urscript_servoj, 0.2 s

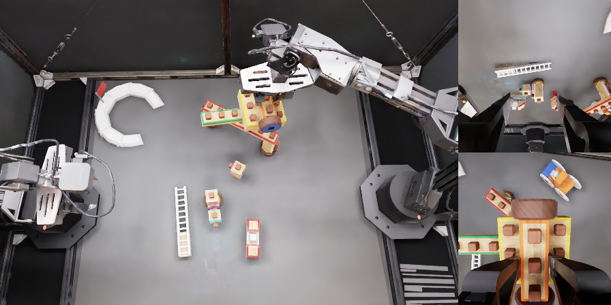R joints -27 8 -15 -3 86 55, 199 -87 252, 11 15 -98, 16 -98 -14, 31. L joints -3 -51 39 2 77 -4, 0 291 242, 0 -44 -90, 100 -1 1, 51. Camera -146 0 925, 31 0 -95, -3 -100 -1
servoj([-0.4702, 0.1461, -0.2562, -0.0575, 1.5027, 0.9676]) # right
rq_move(115) # right
servoj([-0.0590, -0.8873, 0.6827, 0.0368, 1.3386, -0.0731]) # left
rq_move(24) # left

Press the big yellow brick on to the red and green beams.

servoj([-0.3743, 0.2103, -0.3168, -0.0909, 1.5571, 1.2304]) # right
rq_move(255) # right
servoj([-0.0586, -0.8527, 0.6860, 0.0422, 1.3359, -0.0699]) # left
rq_move(22) # left
